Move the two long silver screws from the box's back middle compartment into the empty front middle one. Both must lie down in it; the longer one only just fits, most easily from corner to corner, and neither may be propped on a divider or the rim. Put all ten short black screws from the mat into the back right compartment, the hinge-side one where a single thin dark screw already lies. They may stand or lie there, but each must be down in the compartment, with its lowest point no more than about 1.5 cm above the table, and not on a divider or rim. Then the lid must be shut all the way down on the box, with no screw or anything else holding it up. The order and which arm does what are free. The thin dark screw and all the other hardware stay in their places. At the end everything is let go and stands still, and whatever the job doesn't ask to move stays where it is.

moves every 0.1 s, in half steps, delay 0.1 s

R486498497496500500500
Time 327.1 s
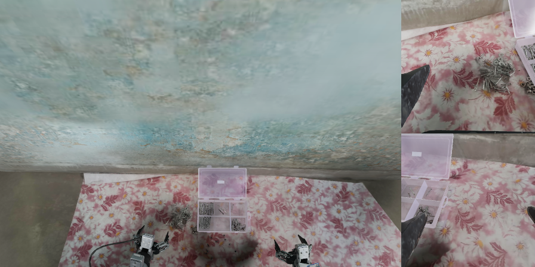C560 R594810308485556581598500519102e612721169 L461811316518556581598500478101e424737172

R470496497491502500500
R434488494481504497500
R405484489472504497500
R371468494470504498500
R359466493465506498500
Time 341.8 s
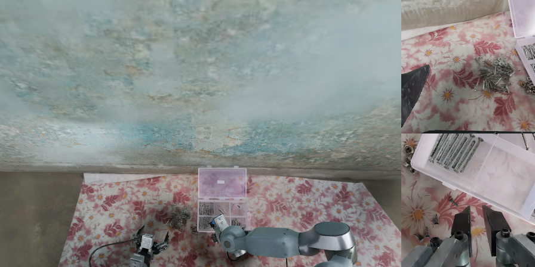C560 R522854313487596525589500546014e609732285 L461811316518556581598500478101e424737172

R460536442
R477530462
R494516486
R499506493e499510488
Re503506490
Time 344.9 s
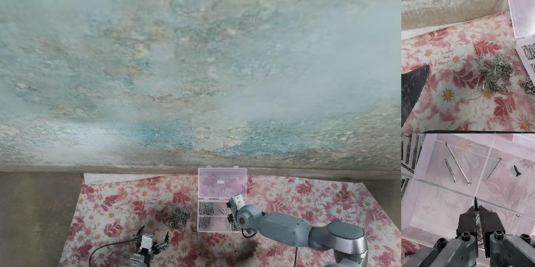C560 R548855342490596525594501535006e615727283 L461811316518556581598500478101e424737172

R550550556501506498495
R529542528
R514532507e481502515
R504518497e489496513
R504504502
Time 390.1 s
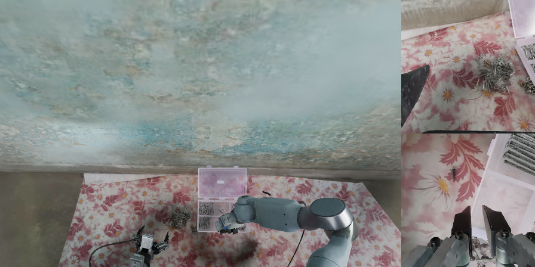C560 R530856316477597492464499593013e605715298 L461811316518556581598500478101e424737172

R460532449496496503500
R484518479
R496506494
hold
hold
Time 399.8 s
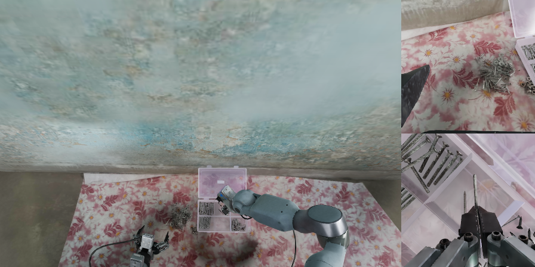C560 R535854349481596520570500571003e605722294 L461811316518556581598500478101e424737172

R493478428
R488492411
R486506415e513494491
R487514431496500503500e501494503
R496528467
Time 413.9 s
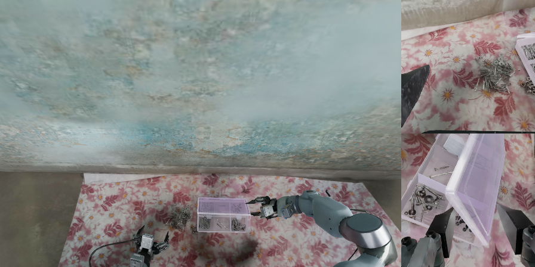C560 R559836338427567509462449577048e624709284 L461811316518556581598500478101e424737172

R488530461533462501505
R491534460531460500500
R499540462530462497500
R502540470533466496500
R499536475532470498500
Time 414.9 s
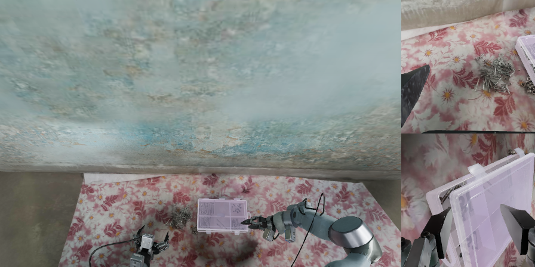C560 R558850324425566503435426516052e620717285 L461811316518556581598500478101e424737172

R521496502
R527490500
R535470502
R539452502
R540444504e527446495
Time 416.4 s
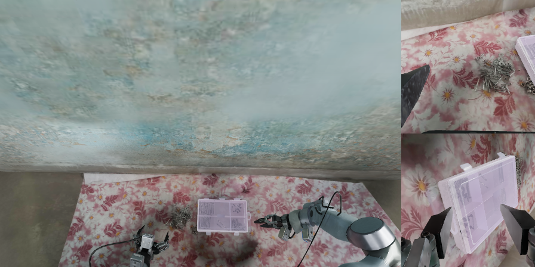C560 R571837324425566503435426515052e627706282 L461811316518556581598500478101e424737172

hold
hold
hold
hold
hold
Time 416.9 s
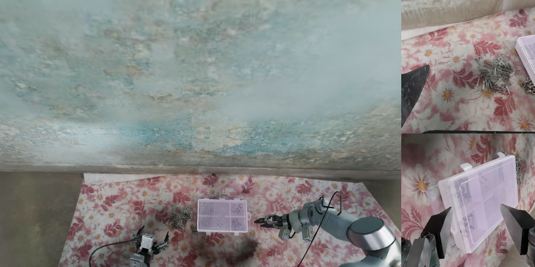C560 R571837324425566503435426515052e627706282 L461811316518556581598500478101e424737172

hold
hold
hold
hold
hold
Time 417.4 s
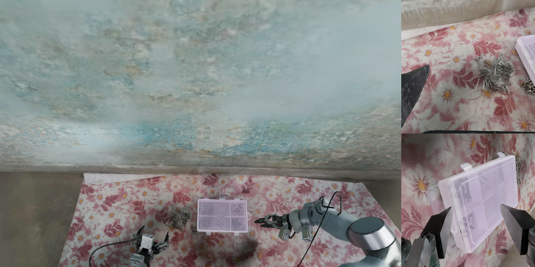C560 R571837324425566503435426515052e627706282 L461811316518556581598500478101e424737172

done
